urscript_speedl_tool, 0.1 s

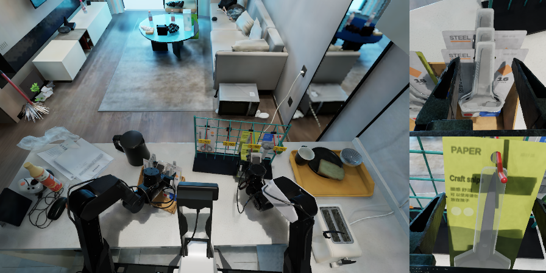R 218 786 503, 11 22 97, 99 0 -11, 82. L -151 842 448, 31 51 80, 93 0 -37, 48. Camera 1051, 1 79 62, 100 -1 0

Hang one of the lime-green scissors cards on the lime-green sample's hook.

speedl(in_tool([0.004, -0.009, 0.001, 0.00, 0.03, 0.01]), a=5) # right
rq_move(150) # right
speedl(in_tool([0.000, 0.000, 0.000, 0.00, 0.00, 0.00]), a=5) # left
rq_move(134) # left
